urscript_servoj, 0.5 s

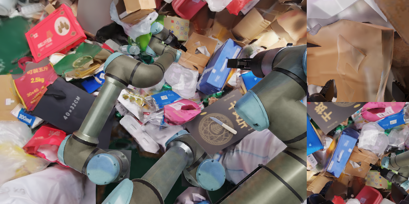R joints 44 -127 111 -97 -71 -41, 373 -279 726, 49 -2 -87, 1 100 -2, 88. L joints 67 -8 45 -151 -124 12, 832 -163 137, 9 -64 -76, 69 59 -42, 87. Camera 62 18 1253, 29 1 -96, 5 -100 0
servoj([0.7706, -2.2195, 1.9412, -1.6854, -1.2361, -0.7105]) # right
rq_move(0) # right
servoj([1.1648, -0.1402, 0.7867, -2.6429, -2.1726, 0.2092]) # left
rq_move(0) # left

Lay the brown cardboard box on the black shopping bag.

servoj([1.1376, -0.0550, 0.6795, -2.6355, -2.1616, 0.1794]) # left
